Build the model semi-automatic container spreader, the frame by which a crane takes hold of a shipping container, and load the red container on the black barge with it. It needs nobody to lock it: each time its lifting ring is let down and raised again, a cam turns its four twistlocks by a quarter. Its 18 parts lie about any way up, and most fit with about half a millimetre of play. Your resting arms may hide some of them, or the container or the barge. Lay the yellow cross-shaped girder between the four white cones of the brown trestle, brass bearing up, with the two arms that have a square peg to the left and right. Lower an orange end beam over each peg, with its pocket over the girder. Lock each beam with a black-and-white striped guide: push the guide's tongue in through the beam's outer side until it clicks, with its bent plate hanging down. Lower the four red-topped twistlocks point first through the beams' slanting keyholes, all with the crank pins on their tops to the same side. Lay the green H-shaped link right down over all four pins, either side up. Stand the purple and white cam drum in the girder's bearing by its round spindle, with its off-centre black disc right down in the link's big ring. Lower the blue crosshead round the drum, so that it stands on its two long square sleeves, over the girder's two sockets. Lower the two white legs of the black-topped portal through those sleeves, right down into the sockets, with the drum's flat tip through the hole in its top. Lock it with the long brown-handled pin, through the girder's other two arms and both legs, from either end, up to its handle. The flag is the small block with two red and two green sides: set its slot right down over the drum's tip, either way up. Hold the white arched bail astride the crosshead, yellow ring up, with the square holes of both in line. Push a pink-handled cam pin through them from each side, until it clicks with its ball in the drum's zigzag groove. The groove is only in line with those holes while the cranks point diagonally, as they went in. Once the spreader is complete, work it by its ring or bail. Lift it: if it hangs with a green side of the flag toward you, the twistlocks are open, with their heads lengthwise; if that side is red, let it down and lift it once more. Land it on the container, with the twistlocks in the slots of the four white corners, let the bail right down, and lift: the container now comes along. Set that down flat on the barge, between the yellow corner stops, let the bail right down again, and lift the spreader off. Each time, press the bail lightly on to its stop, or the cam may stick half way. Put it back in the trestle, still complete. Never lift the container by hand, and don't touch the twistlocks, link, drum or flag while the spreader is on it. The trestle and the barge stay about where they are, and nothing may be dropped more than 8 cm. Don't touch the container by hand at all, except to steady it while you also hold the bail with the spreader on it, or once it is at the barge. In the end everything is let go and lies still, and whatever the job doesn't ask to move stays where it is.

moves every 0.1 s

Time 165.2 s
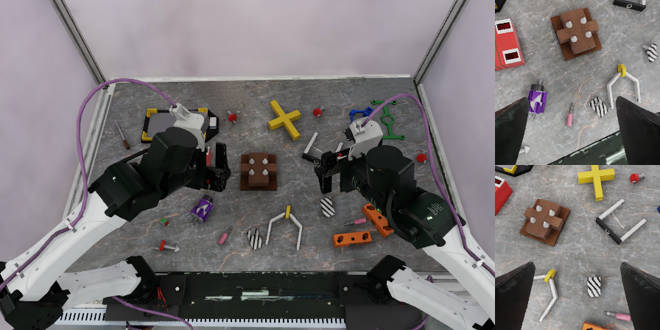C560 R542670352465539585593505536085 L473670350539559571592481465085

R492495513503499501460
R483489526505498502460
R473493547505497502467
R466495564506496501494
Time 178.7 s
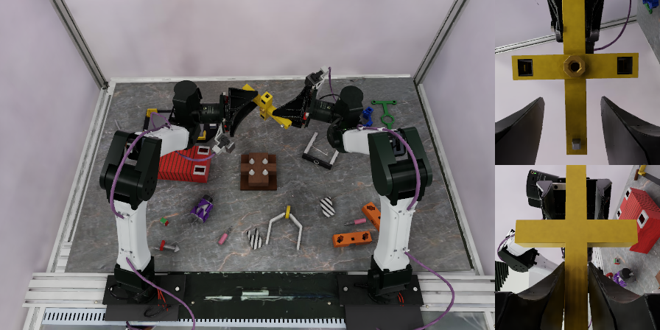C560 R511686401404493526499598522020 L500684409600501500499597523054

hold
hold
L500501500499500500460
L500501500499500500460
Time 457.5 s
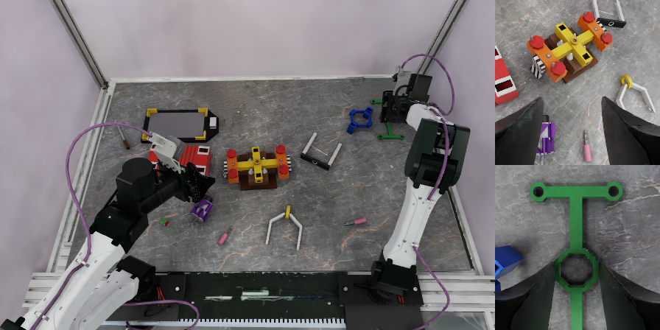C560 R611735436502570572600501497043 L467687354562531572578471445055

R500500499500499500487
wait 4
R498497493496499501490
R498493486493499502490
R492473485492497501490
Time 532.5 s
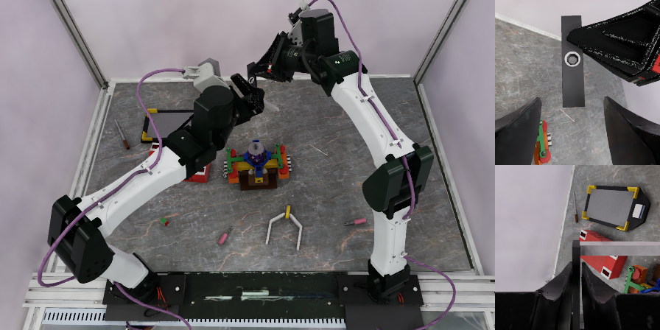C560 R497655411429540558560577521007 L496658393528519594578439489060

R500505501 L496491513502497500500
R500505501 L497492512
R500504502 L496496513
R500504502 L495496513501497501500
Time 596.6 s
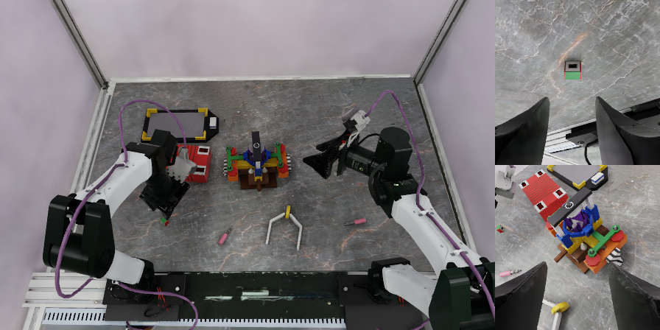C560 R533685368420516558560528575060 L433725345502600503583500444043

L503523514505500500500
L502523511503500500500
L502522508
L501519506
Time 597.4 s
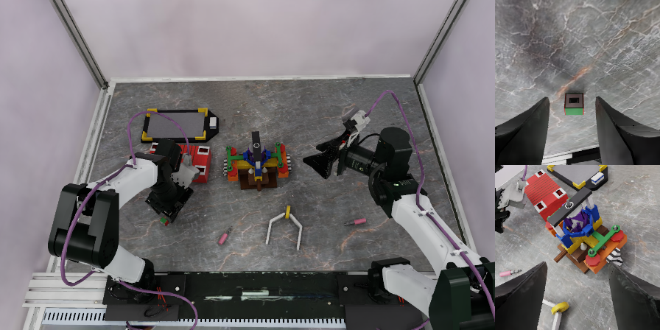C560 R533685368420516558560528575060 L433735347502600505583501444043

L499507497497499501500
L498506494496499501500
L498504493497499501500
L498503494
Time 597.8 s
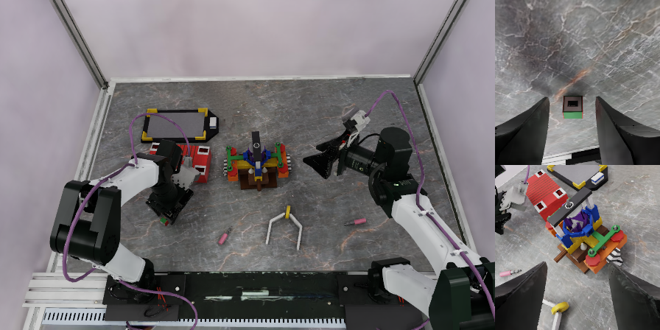C560 R533685368420516558560528575060 L433736345502600502583500444043

L499502496
L499501498
hold
hold
L499500499499500501464
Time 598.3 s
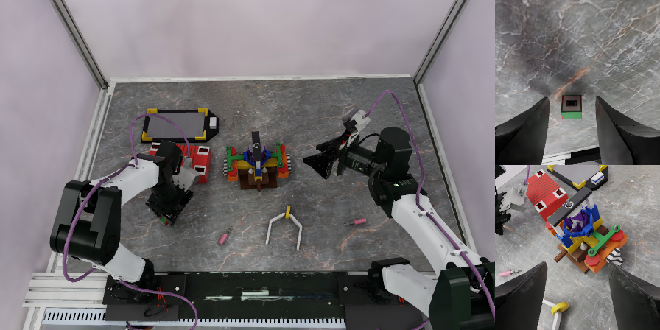C560 R533685368420517558560528575060 L433736345501600502583500444038

L499500499499500501464
L500500499499500501475
L500500499499499501489
L500500499499500500489
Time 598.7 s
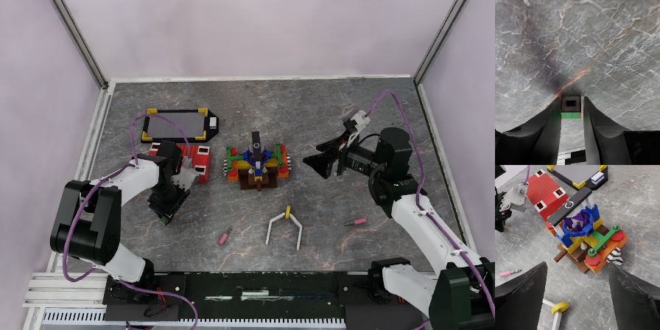C560 R533685368420517558560528575060 L433737345501600502583500444019

L500500499499500500489
hold
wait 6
L498490492497500501490
L497480485493500501490
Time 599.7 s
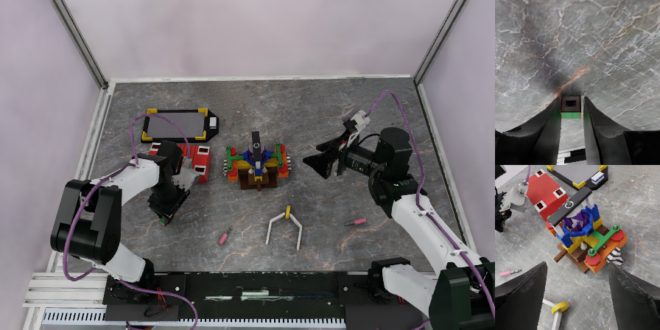C560 R533685368420517558560528575060 L433737345501600501583500444019

L501459487500499500490
L507441497510499497490
L524429522533500489490
L538426542550500483490
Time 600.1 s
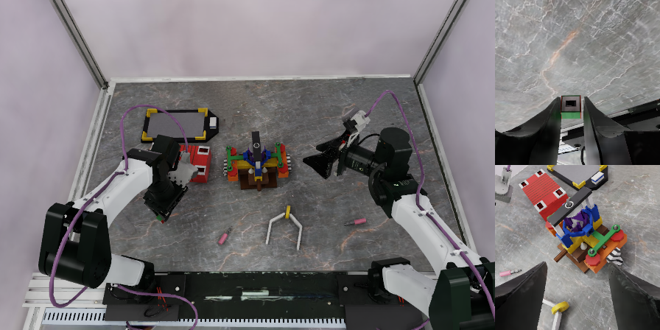C560 R533685368420517558560528575060 L435722343503599511582503444019

L553438561555501477490
L563448578555501473490
L568454579549501471490
L571451576547503469490
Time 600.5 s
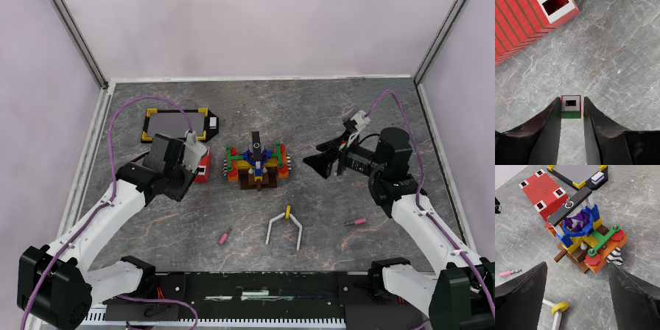C560 R533685368420517558560528575060 L449710357521585549582512444020

L574433566547504465490
L576419558548506462490
L575406544548507459490
L572396533547509457490
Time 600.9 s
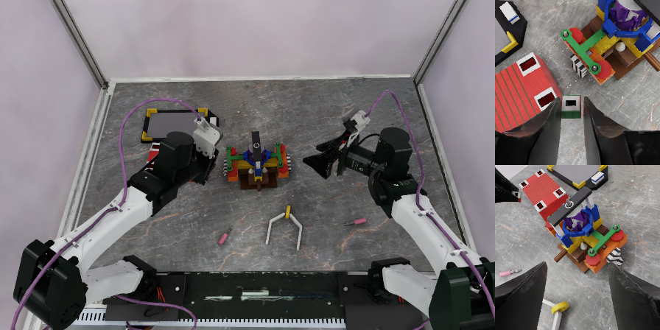C560 R533685368420517558560528575060 L468699371543554572581510443020

L569404530543509459490
L565414530539508461490
L560443531532507467490
L554466528526507472490
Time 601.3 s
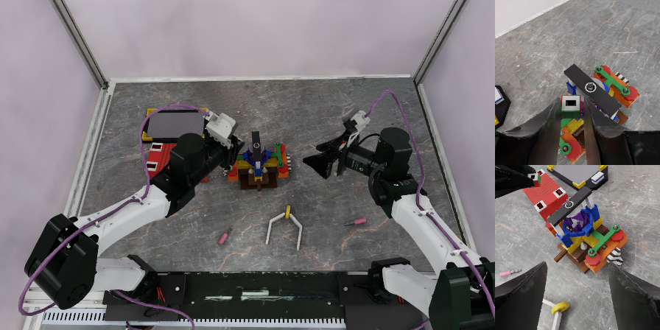C560 R533685368420517558560528575060 L490687380561516577578503438020

L539477519520505478490
L527478512517504482490
L515483504513503486490
L510492501510503490490
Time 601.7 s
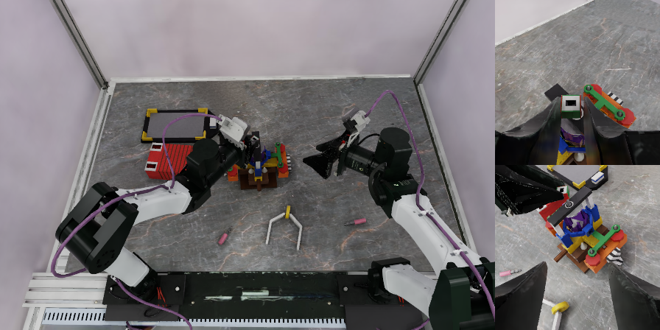C560 R533685368420517558560528575060 L498692385564507576577501436020

L506492498507502492490
L504486497507502493490
L502486496505501494490
L501487497505501495490
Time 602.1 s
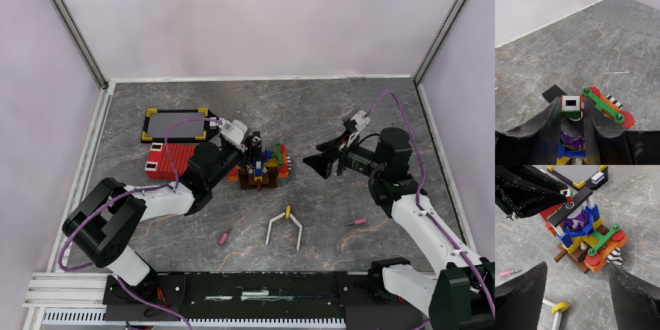C560 R533685368420517558560528575060 L500694385565503576576501435020

L501487497505501495490
L501487497504501495490
L501487498504501496490
L502487499504501496490
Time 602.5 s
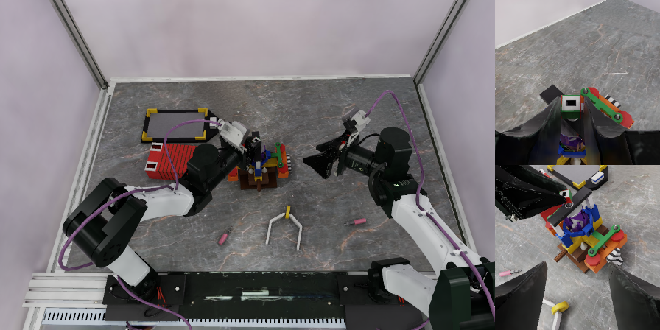C560 R533685368420517558560528575060 L500693384565502576576500435020

L501487500504501497490
L501489500503501497490
L500492500
L500495500
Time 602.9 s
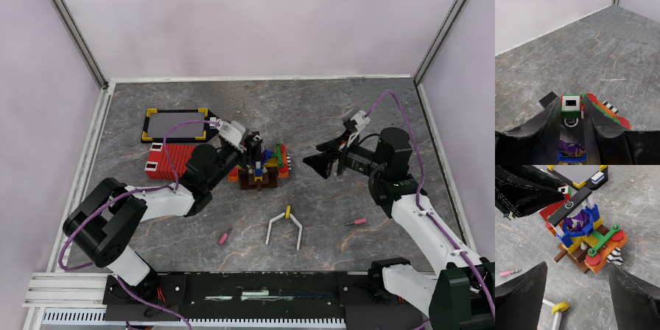C560 R533685368420517558560528575060 L500691384566498575575500434020

L500497500
L500497500
L499498500
L499498500
L500498500
L500498500
L500498500
L500498500
L499498500
hold
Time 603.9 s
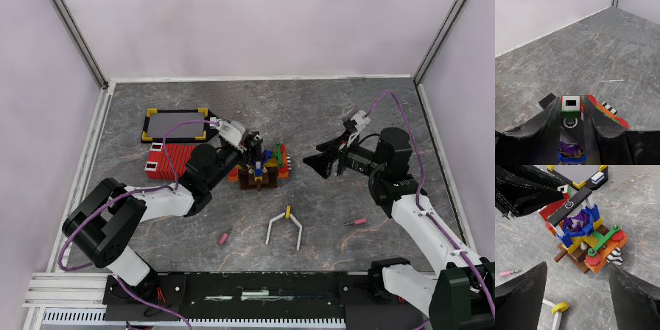C560 R533685368420517558560528575060 L500690384566498575575500434020

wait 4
L498500502501499500490
L495499504502498499490
L496499504
L496502504
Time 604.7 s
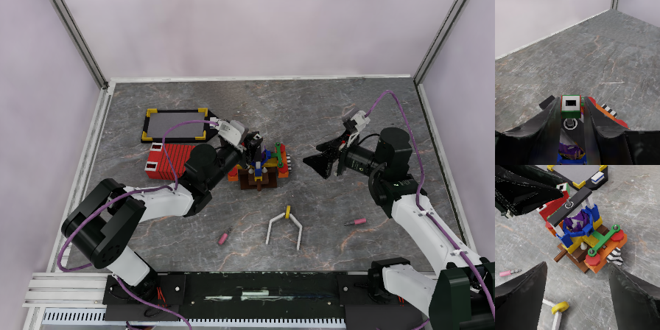C560 R533685368420517558560528575060 L500689384566496575575500434020

L496505503
L496510503500499500490
L496514503499499501490
L496515504
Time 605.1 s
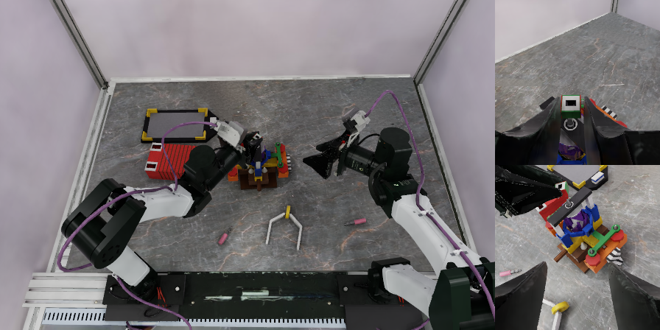C560 R533685368420517558560528575060 L500689384566495575575500434020

L497515504498499502490
L497514504498499502490
L497513504
L497513504
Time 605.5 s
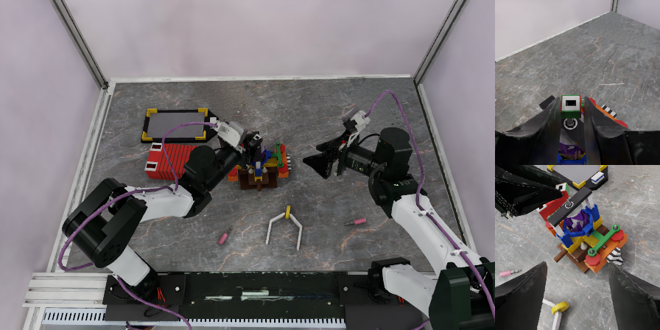C560 R533685368420517558560528575060 L500690384566495575575500434020

L497513504
L497512504
L497507502
L498501501
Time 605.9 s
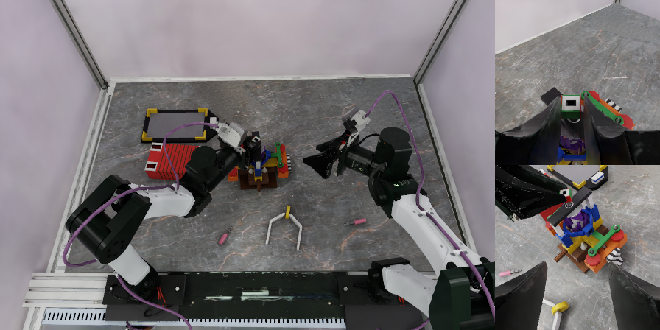C560 R533685368420517558560528575060 L499693385566498575575500434020

L500498500
L500497500
L500498500
hold
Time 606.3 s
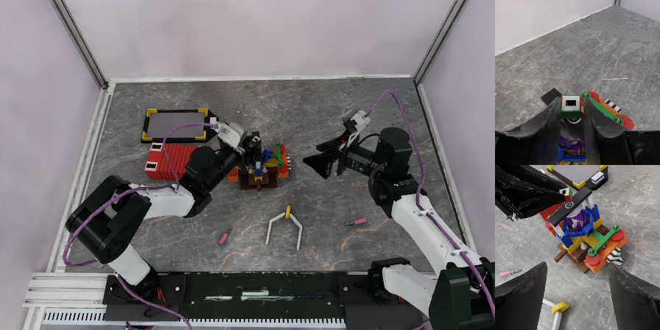C560 R533685368420517558560528575060 L499693385566497575575500434020

hold
L501499499
L503498498501500499490
L503501498
L503503498
L503508498
L503512498499500501490
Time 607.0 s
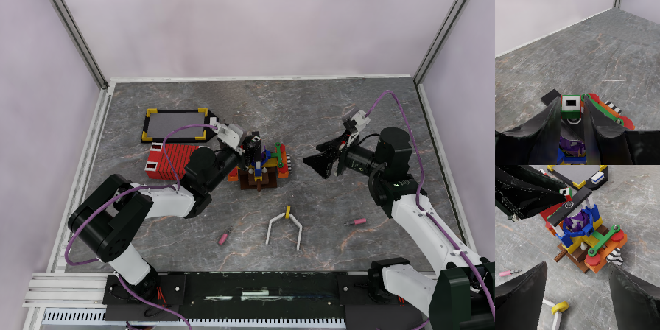C560 R533685368420517558560528575060 L499693385566496575575500434020

L503511498
L503507498
L502506497
L502506497
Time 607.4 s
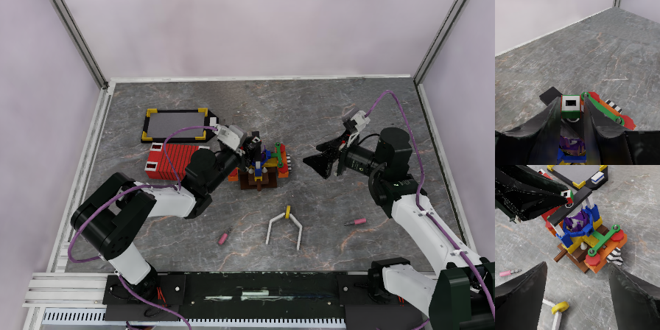C560 R533685368420517558560528575060 L499694385566495575575500434020

L503506497
L503505498
L503505498
L502505498
L501505499
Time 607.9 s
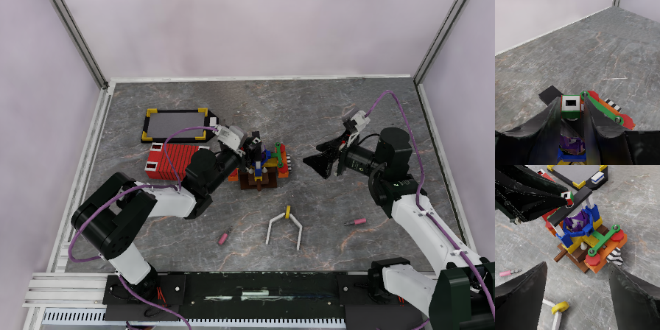C560 R533685368420517558560528575060 L500695384566496575575500434020

L500504500
L500502500
hold
hold
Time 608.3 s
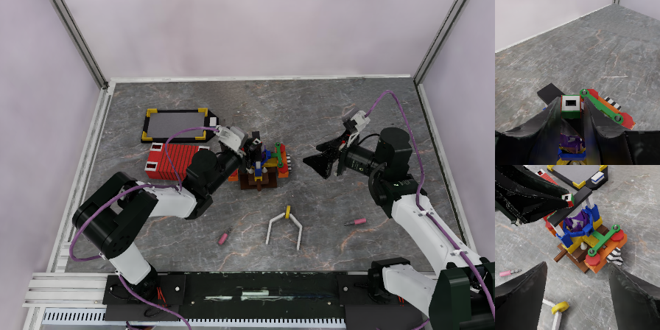C560 R533685368420517558560528575060 L500696384566497575575500434020

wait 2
L499500501
L497499502501500499490
L498502502
L499505501500500500490
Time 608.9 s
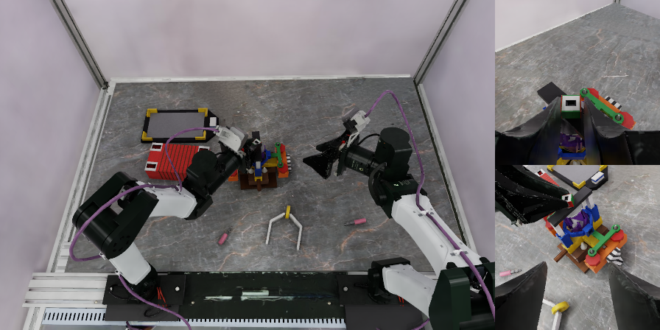C560 R533685368420517558560528575060 L500696384566497575575500434020

L499504501
L499503501
L499503501
L499503501
L499503501
L499503501
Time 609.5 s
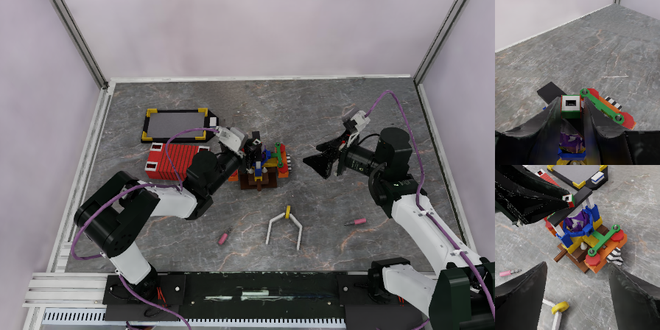C560 R533685368420517558560528575060 L500696384566496575575500434020

L499502500
L499502500
L499503500
L499503500
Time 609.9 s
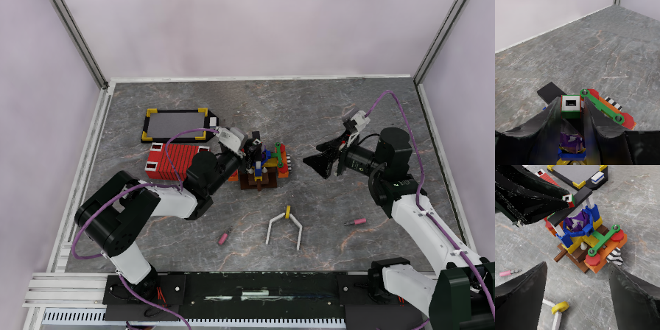C560 R533685368420517558560528575060 L500696384566496575575500434020

L499502500
L499502500
L499503501
R498506499492506497500 L500501500500500500533
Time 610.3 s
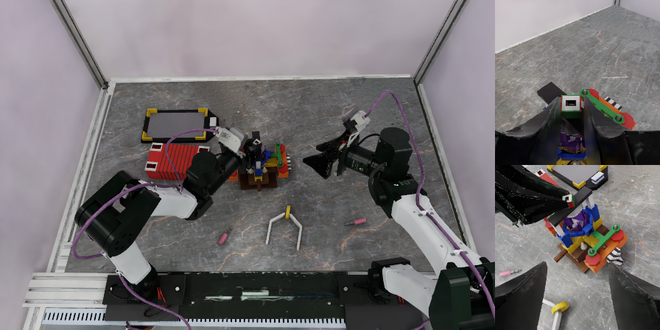C560 R533685368421517558561528574060 L500696384566496575575500434021

R497513498484511493500 L500500500500499500533
R492512493479516487500 L500499500500499500528
R490503491478519482500 L501494501
R492491485482519479500 L497492496
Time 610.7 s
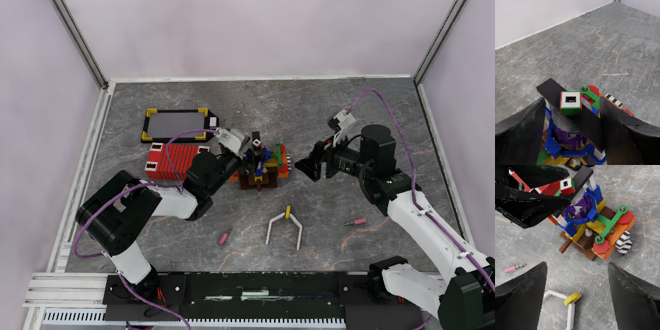C560 R527687366428534560569532565060 L500698384566497575575500434051

R496487480486519476500 L493491491
R499483482492515481500 L483494480499499500500
R499479486498511487500 L475498472497498500500
R505486494500509492500 L476503455489497500500
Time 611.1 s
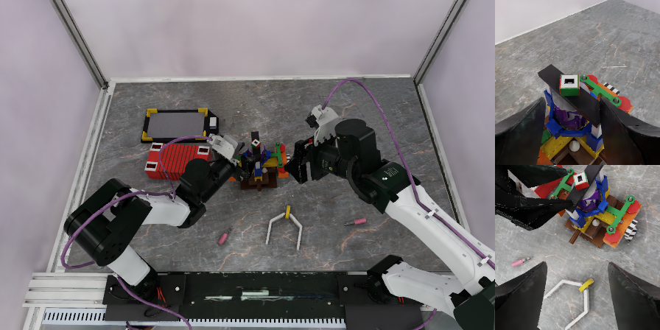C560 R521680360438548563578523559060 L494698378565498576576499435051

R507491499500508495500 L481508443481497499500
R508494501499506497500 L493524433472496503480
R505493501500504499500 L502538428465496506480
R503490501501503500500 L496549431464494512486
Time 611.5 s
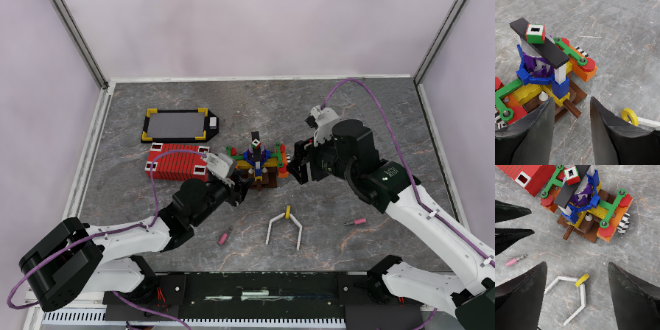C560 R523681360443551565581521555060 L494701358566516573575486435032

R502490501 L485556432465491517500
R501490501 L469548435472489519500
R500493500 L460538438478487520500
R500497499 L449530445485487520500
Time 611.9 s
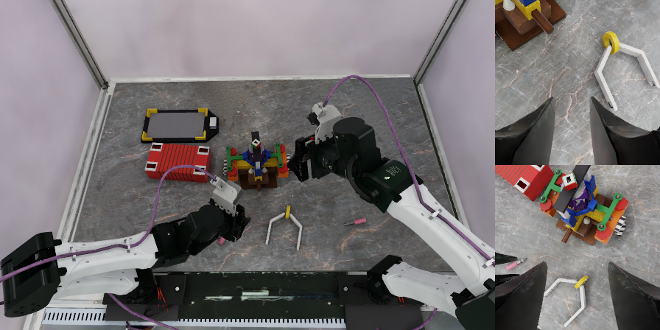C560 R523679360444550566582521553060 L489715336559547566579483441032

L441527451490486520500
L439527463497487518500
L440530472502489517500
L452528483505492512500
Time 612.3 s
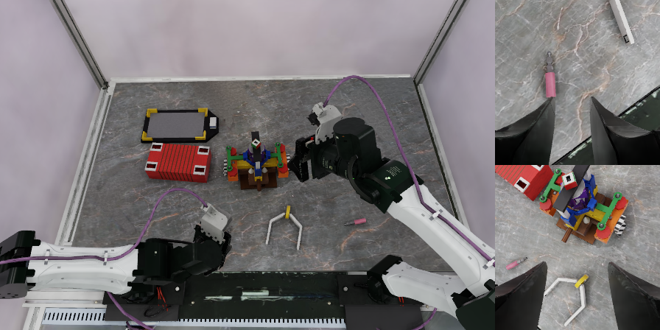C560 R524679360444550566582521553060 L476724321549559564582493444032

L465521490506494508500
L480507499506495502500
L490497504505495499500
L495493506505495498500
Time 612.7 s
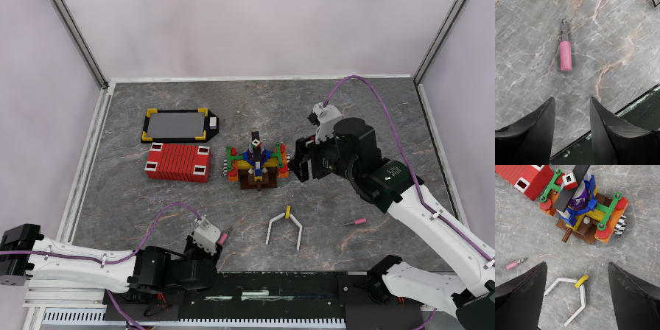C560 R524679360444550566582521553060 L469729318545561566583499444032

L497493506504495498500
L497494506504496498500
L498494505504497498500
L498494504503498499500
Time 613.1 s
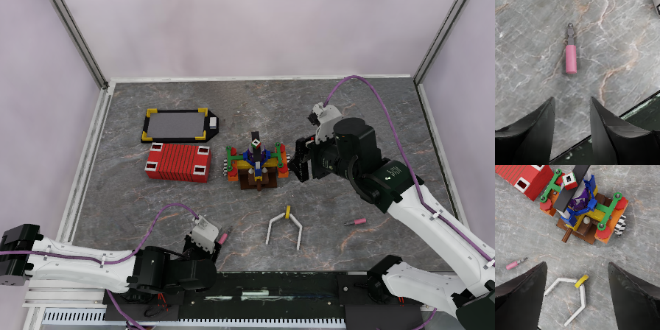C560 R524679360444550566582521553060 L469728319543559568585499447032

L499496502
L499497501
L501498500
L502498500
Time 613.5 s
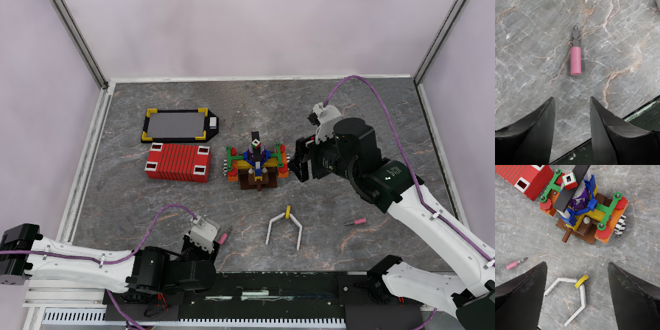C560 R524679360444550566582521553060 L468728320542558570585501448032

L502498499
L502498499
L502498499
L502498500
L502498500
L502499499
L502499499
L516499506500502496500
L526499513501504493500
L533499516501505491500
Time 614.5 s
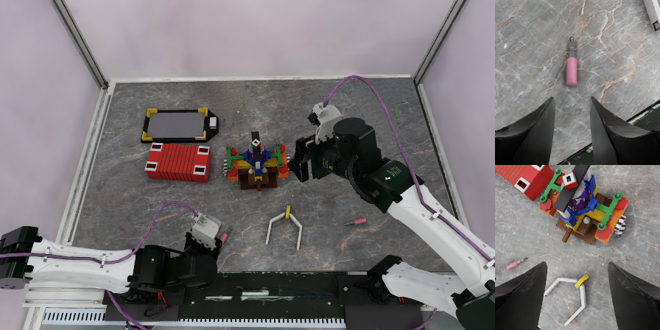C560 R524679360444550566582521553060 L470726322544556571586498449032

L527508516501505494500
L519513512500505497500
L513514510500504498500
L509512508499503498500
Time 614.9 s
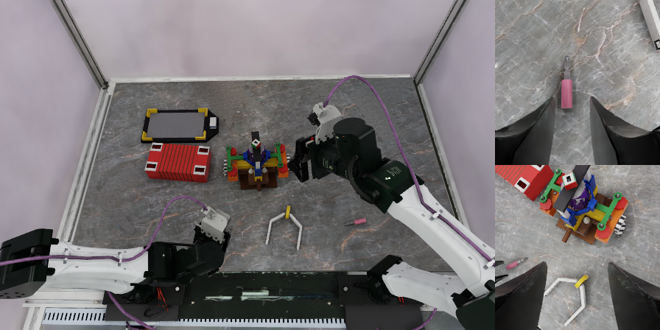C560 R524679360444550566582521553060 L476729327544555571586498449032

L507511506499503499500
L504512505
L500513502498502501500
L497513501498502502500
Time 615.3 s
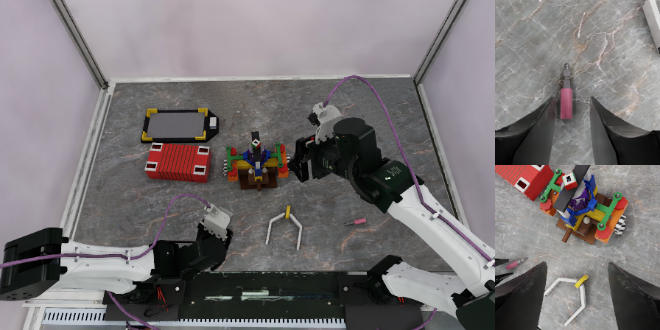C560 R524679360444550566582521553060 L477731329544555571586498449032

L495513499498502503500
L493514499498501504500
L494513499498501503500
L495512499498501502500
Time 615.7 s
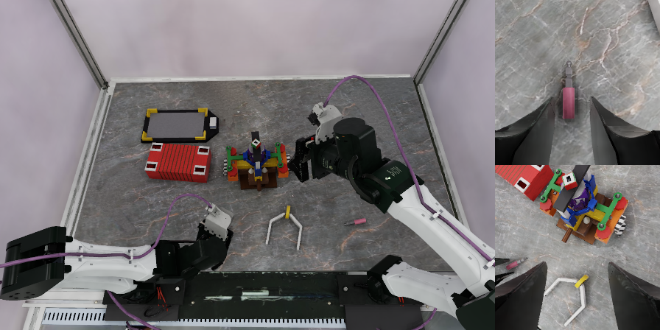C560 R524679360444550566582521553060 L476732329542556571586500448032

L495510499
L496509499
L496509498
L497508498
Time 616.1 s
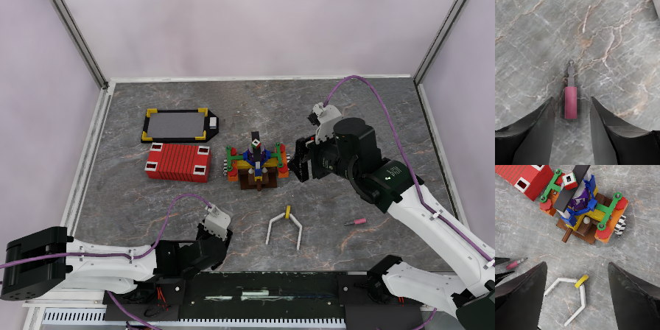C560 R524679360444550566582521553060 L475733329542557571586501449032

L498507498
L500503499
hold
hold
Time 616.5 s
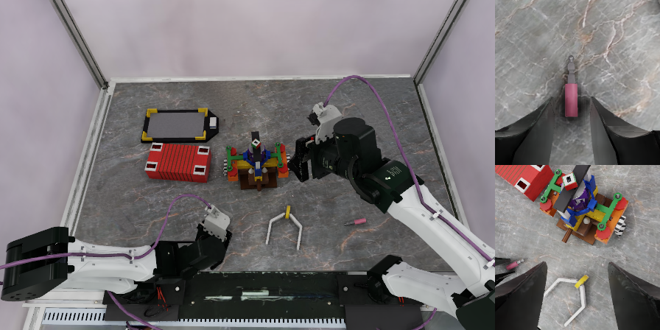C560 R524678360444550567582521553060 L475735329543558570585500448032

hold
hold
hold
L499501500500500501468
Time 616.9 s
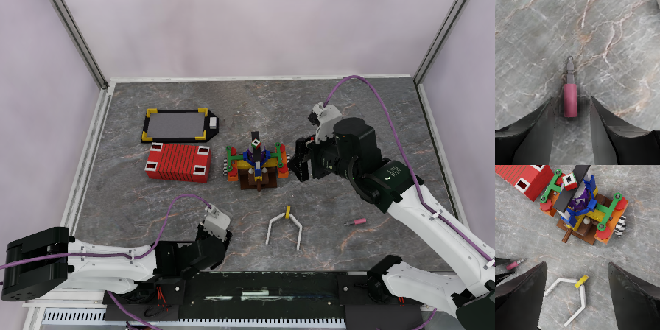C560 R524678360444550567582521553060 L475735329543558569585500447026

L499501500500500501468
L499501500500500501479
L499500500500500501489
L499501500500500501489
L499500500500500501489
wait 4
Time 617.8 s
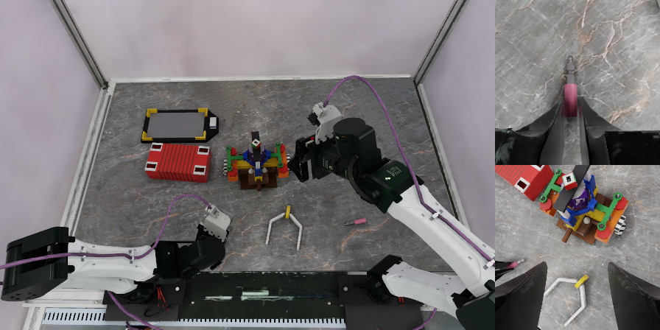C560 R524679360444550566582521553060 L475735329543558569585500447011

R501512497492503499469 L491499497498501506490
R501525494484507498469 L484498494497503512490
R499541492474512497478 L486484494493510518490
R498555490466516495500 L493470494491516521490
